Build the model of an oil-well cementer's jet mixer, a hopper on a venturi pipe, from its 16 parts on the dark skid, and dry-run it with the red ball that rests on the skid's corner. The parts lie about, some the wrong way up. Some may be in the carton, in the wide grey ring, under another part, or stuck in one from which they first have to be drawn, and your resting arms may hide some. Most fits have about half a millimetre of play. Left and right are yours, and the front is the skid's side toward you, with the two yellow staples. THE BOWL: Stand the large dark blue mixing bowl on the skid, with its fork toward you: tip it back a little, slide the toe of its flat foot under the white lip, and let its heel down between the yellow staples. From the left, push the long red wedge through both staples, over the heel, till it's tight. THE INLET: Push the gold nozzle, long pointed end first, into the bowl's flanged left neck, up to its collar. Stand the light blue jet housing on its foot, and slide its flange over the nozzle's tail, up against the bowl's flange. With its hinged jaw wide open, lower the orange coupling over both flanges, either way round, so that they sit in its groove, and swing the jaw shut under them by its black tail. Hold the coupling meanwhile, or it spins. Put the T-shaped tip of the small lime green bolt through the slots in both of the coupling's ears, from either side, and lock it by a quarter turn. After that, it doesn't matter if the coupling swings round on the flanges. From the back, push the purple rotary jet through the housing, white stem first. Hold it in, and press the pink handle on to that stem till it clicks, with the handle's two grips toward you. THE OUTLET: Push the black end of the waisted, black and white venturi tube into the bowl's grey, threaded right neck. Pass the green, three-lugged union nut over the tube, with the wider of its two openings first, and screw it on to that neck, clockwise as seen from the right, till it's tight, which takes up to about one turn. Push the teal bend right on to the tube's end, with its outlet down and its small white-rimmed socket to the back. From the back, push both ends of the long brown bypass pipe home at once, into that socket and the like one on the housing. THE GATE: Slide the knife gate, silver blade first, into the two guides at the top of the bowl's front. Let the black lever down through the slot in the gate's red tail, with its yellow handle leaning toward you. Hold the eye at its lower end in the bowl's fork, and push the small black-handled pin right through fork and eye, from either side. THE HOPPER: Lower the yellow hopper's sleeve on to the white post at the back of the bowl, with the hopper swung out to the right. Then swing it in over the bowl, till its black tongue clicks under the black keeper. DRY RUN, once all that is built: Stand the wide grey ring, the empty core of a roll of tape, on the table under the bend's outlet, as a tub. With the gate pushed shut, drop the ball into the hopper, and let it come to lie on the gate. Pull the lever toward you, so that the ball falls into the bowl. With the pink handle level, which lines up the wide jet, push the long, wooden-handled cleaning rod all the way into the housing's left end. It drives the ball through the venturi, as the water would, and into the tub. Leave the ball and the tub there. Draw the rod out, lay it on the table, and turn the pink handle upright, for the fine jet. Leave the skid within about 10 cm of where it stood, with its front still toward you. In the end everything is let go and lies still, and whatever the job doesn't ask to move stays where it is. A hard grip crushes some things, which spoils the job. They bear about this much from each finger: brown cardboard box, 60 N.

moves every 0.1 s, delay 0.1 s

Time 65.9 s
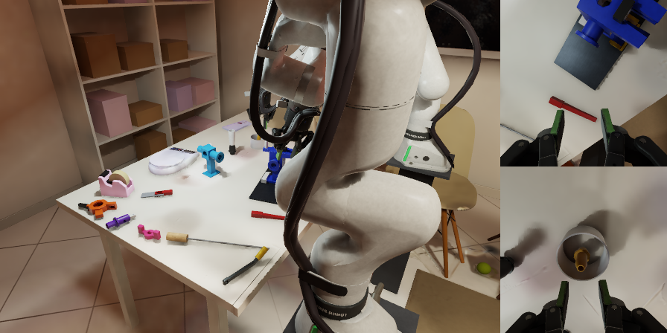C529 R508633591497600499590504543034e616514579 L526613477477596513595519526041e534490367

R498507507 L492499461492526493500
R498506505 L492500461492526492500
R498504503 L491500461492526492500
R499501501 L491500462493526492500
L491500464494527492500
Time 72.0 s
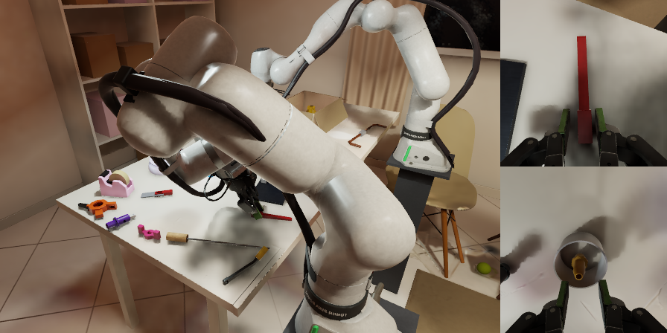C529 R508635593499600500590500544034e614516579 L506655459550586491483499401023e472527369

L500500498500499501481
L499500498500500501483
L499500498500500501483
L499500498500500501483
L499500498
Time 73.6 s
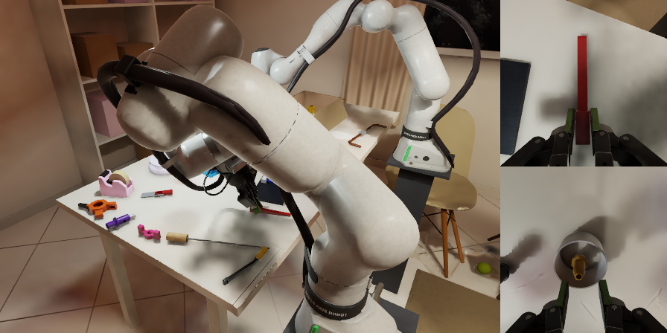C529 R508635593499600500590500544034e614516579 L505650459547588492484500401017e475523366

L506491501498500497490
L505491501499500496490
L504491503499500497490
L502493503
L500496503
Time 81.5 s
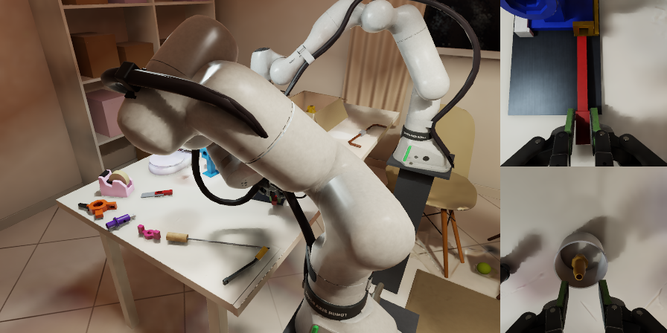C529 R508635593499600500590501544034e614516579 L520651475515586548595500469017e473526369

hold
hold
hold
L500499501499501499490
L501498502
L500499502
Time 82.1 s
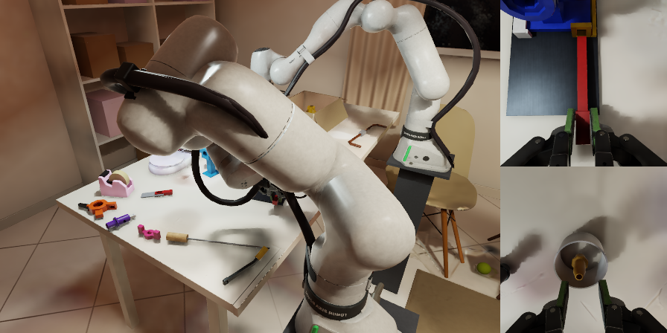C529 R508635593499600500590501544034e614516579 L521650476516586548595499469017e473526369

L498500502
L498501503
L499501505
L499501507
L499501508
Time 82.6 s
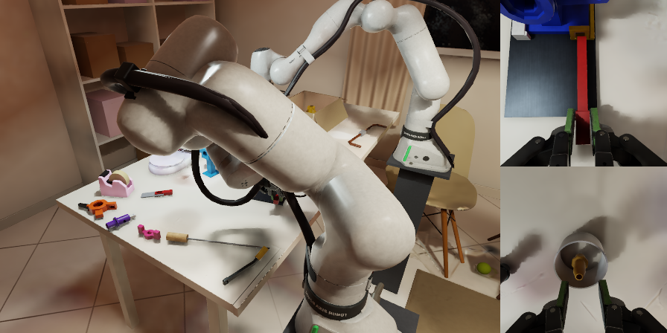C529 R508635593499600500590501544034e614516579 L521650476517586548595498469017e473526369

L499501510
L499502510
L498502509
L498502509
L498502509
L498502509
L498502509
L498502509
L498502509
L498502509
L497500503497501501490
L496497497496501501490
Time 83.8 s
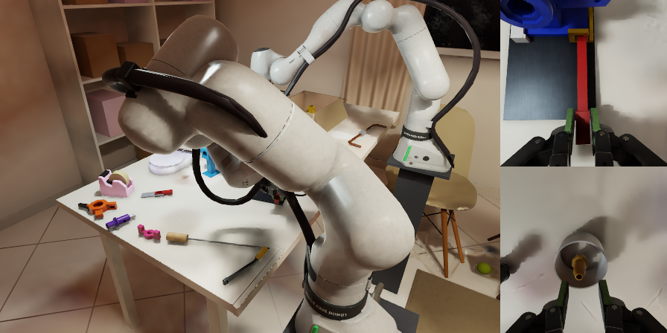C529 R508635593499600500590501544034e614516579 L522649476518586548595498469017e473526370

L495496492495501502490
L495495487494501503490
L494502489495501503490
L493508492496501503490e507491505
L494509497497501503490
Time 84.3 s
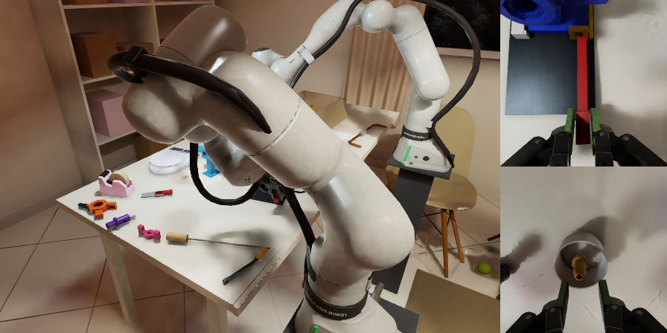C529 R508635593499600500590501544034e614516579 L521648475518587545595497469017e476523371

L497508501497501502490
L498507504497502502490
L499507506498502502490
L498507507498501502490e498505507
L497506508
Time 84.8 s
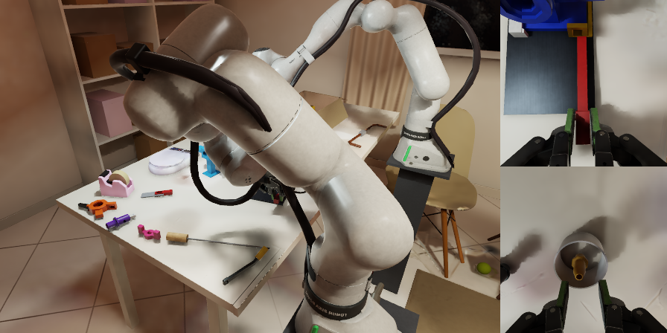C529 R508635593499600500590501544034e614516579 L522649475518588544595497468017e476522371

L497506509
L498506510
L500506511
L500506511
L500506509e493511504
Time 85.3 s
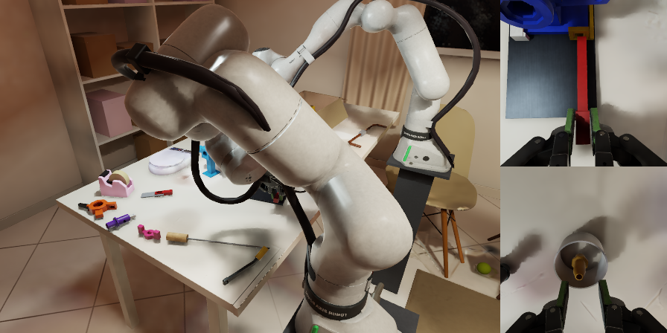C529 R508635593499600500590501544034e614516579 L522649476517588544595498468017e476522372

L499506508e493510503
L499505507
L499504507
L499503507
L499503507
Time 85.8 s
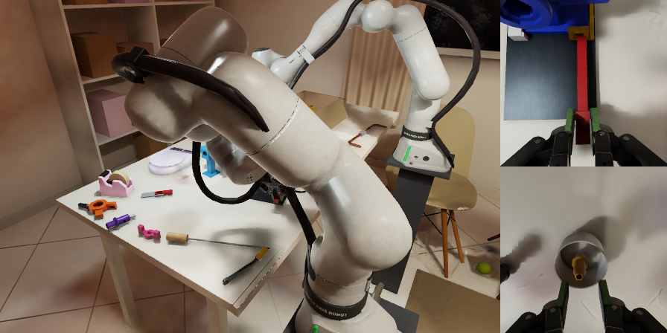C529 R508635593499600500590501544034e614516579 L522650477517588544595498468017e476523373

L499502507
L500501507
L501500507
L502498506
L502498506
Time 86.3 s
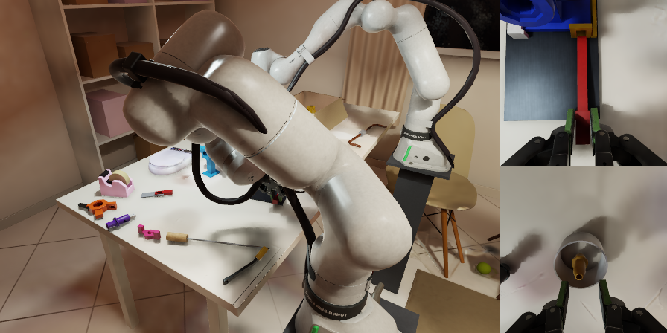C529 R508635593499600500590501544034e614516579 L521651477516589542595498468017e475525373

L502498506
L500499500
L498500494501500499490
L497500491
L495500488502500498490
L496499490
L498498492
L501498494
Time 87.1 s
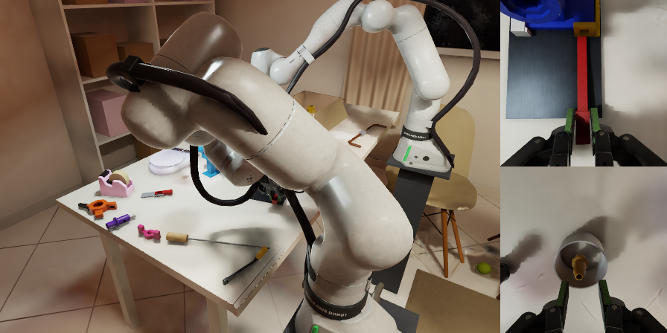C529 R508635593499600500590501544034e614516579 L520651477517589543595497470017e474525372

L503498497
L503498498
L503499500
L502499500
L503500502
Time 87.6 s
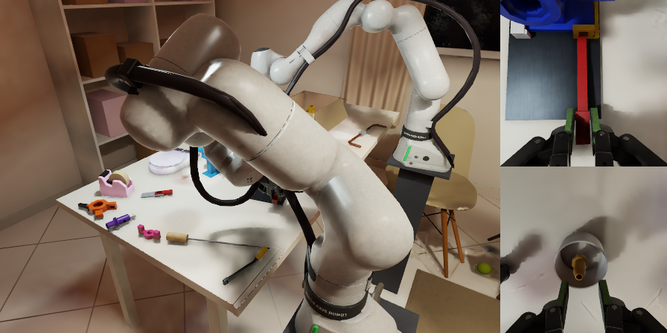C529 R508635593499600500590501544034e614516579 L520651477517589543595496469017e473526371

L503500504
L504500505
L504500505
L504500505e498504503
L504499505e498504503
L504499505
L504498505
L504498505
L504498505
L504498505
L501499501
L499500496
L499500496
L499499495504501499490
L499498494507501497490
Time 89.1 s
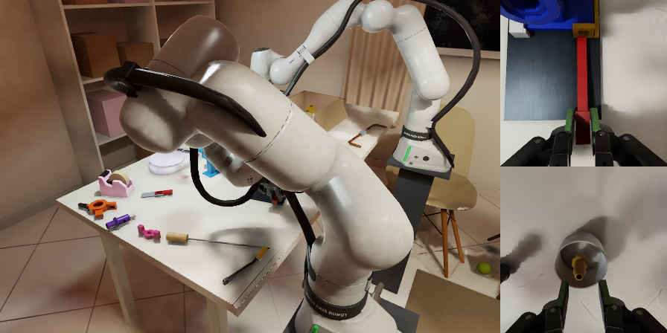C529 R508635593499600500590501544034e614516579 L520651477517589543595496469017e473527371

L499498494507501497490
L500498494505500497490
L501498496503499497490
L502498498
L502498499
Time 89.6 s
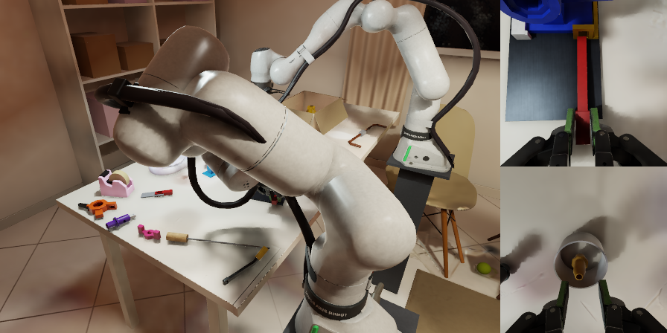C529 R508635593499600500590501544034e614516579 L520651477519586546595496468017e470530368

L503498500
L503498502
L504498503
L504498505
L505498507
L506498509
L506498510
L506498510
L506498510
L506498510
L506498510
L506498510
L506498510
L506498510
L506498510
L505498507
L504498505
L504498503
L503498500
L502498497
L501498496
L501498496
L501498496
L501498496
L501498496
L501498496
L499500495
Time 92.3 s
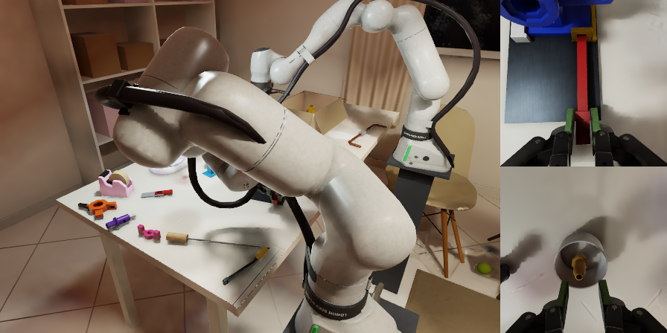C529 R508635593499600500590501544034e614516579 L521651477520586547594496467017e470531368

L499500495
L499501495
L499501495
L499501496
L499501496
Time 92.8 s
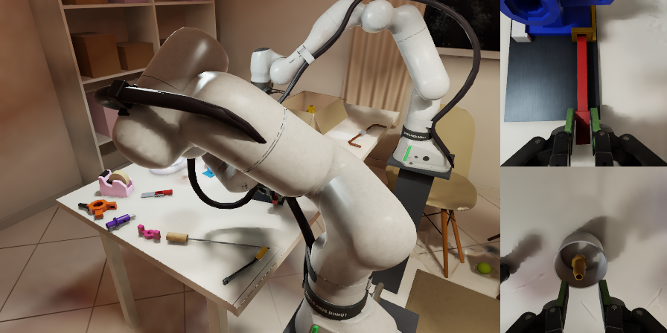C529 R508635593499600500590500544034e614516579 L521650477521585548595495468017e470531368

L499500497
L499500497
L499500498
hold
hold
hold
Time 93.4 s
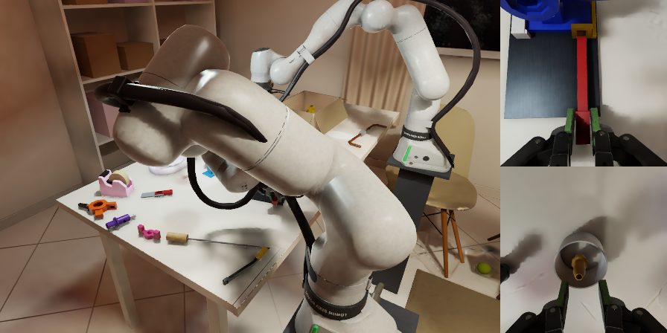C529 R508635593499600500590500544034e614516579 L520651476520586548595496468017e470530368

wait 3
L501500502
L502500503
L502500504
L503500505
L503499507
L503499508
L504499509
L504499510
L504499511
L503499512
L502499512
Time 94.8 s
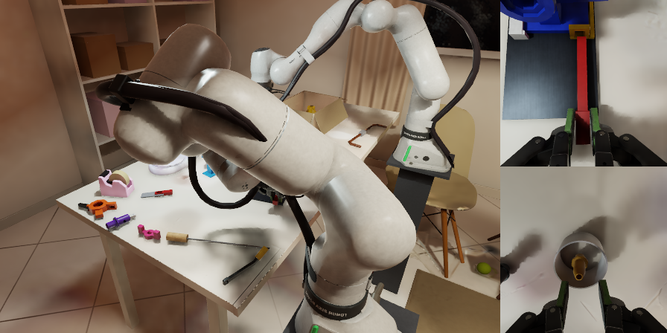C529 R508635593499600500590500544034e614516579 L521651476520586548595496468017e471530368

L501499511
L501500510
L501500510
L501500509
L501500509
L501500509
L501500509
L500500506
L498500504
L498500502
L497500502
L497500502
L497500502
L497500503
L497500503
L496500503
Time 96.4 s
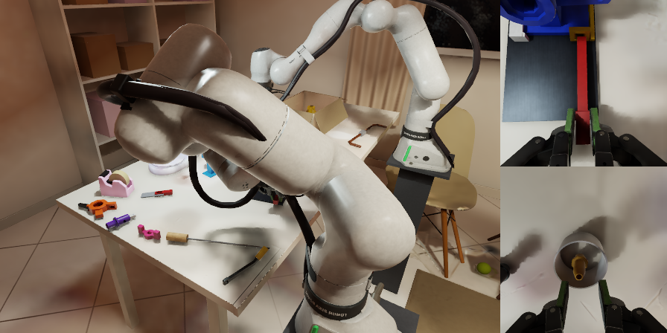C529 R508635593499600500590500544034e614516579 L521651477520586548595496468017e471530369

L496500504
L497500504
L499501503
L499501504
L499501504
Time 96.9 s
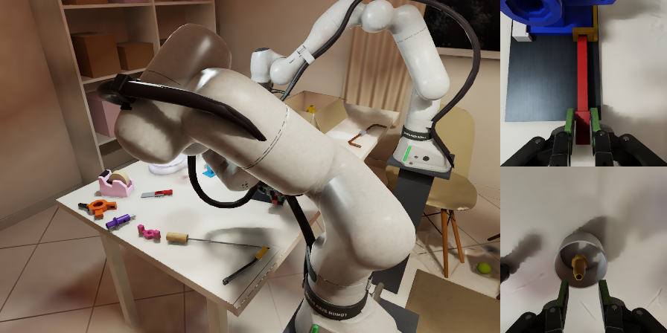C529 R508635593499600500590500544034e614516579 L520650477520586548595496469017e471530369

L500501504
L500501504
L500501504
L500501504
L500501504
L499501503
hold
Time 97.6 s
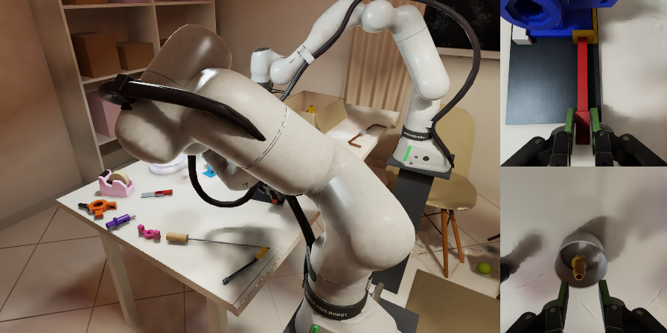C529 R508635593499600500590500544034e614516579 L521650478520585548595496468017e471530369

L498502498
L498502497
L498502497
L498502497
L498502497
L498502497
L498501497
L498501497
L498501497
L498500497
L500500501
L501500505499499501490
L503500508
L505500512498499501490
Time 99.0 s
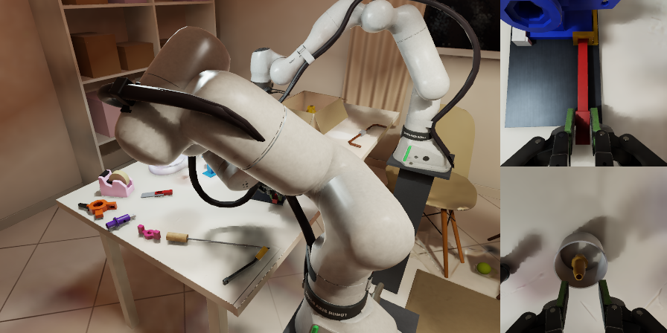C529 R508635593499600500590500544034e614516579 L521651479520586548595496468017e470531370

L506499516
L507498519
L508498521499500501490
L509496524
L510495527500500501490e498510516
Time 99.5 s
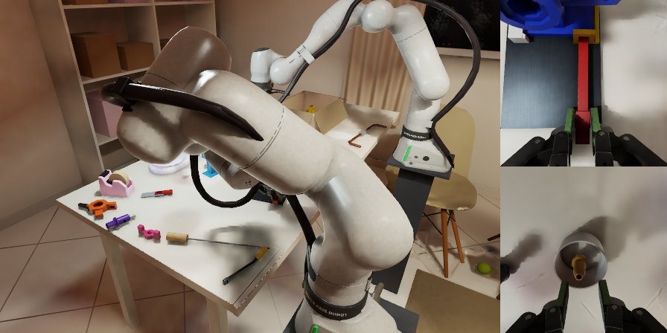C529 R508635593499600500590500544034e614516579 L521652479519587545595495470017e470531371

L500500500500500500490
hold
hold
hold
hold
